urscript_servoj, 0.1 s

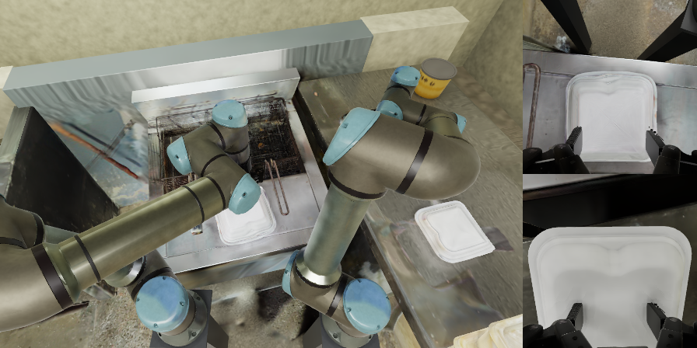R joints 61 -70 99 -119 -90 57, 578 -409 116, 1 0 -100, 100 8 1, 68. L joints 43 -107 123 -105 -94 -64, 319 70 203, -7 -2 -100, -30 95 0, 69. Camera -150 -7 982, 57 2 -82, 1 -100 -1
servoj([1.0690, -1.2277, 1.7276, -2.0772, -1.5717, 1.0005]) # right
rq_move(56) # right
servoj([0.7481, -1.8742, 2.1424, -1.8259, -1.6393, -1.1225]) # left
rq_move(55) # left

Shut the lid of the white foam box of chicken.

servoj([1.0733, -1.2197, 1.7336, -2.0858, -1.5712, 1.0054]) # right
rq_move(55) # right
